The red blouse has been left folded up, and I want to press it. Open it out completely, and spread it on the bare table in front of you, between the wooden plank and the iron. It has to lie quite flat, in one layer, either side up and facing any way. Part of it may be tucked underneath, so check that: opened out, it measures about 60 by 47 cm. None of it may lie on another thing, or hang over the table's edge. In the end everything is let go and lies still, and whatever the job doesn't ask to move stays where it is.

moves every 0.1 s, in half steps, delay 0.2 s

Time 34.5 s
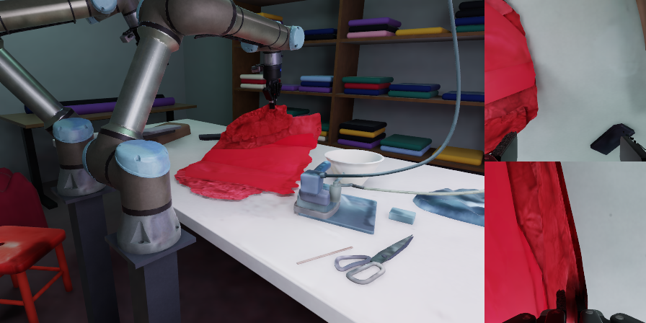C517 R533543588507598516553483583009 L419503587531588535428499569088

R511524520
R509524521499500501491
R509524519
R508524517
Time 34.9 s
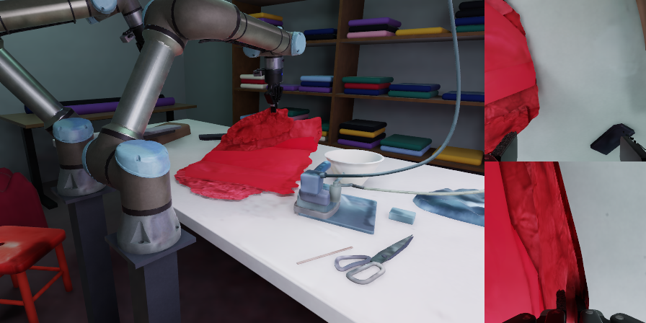C517 R535547592507599516553483583009 L419503587531588535428499569088

R508524517
R511524520
R511526520497500500491
R511526520
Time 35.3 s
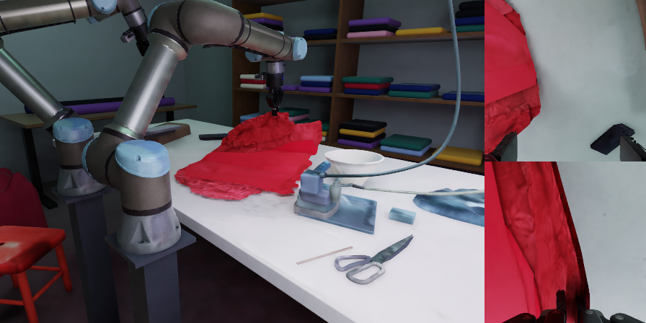C517 R536551596507599515553484583009 L419503587531588535428499569088

R509526519
R508526517
R508522517
R508524517
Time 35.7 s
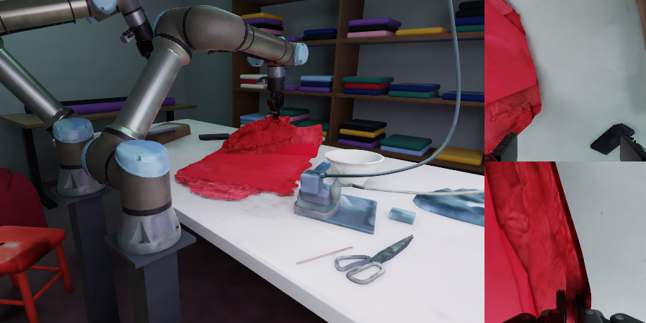C517 R538556599507599514553485583009 L419503587531588535428499569088

R509524519
R509528519
R509526519
R509526519
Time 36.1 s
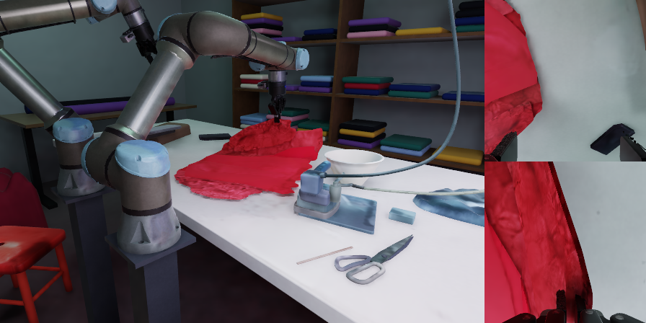C517 R540560602507599514553485583009 L419503587531588535428499569088

R509526519497500500491
R509526519
R507526516
R508526514
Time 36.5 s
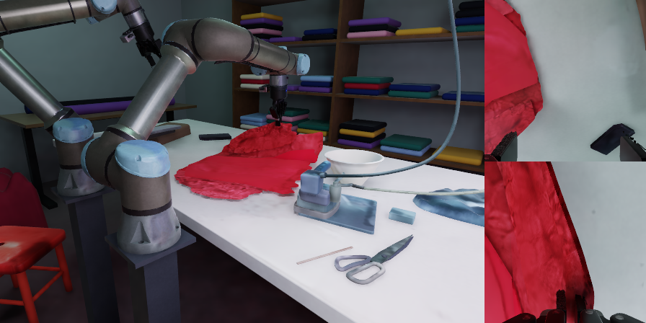C517 R542565606507599513553485583009 L419503587531588535428499569088

R508526517
R509528519
R508528517
R510528516
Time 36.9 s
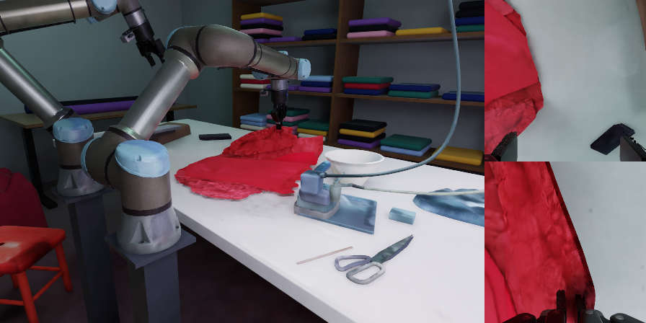C517 R543569609507599513553486584009 L419503587531588535428499569088

R510528516
R508528517
R507526516497500500491
R507526516
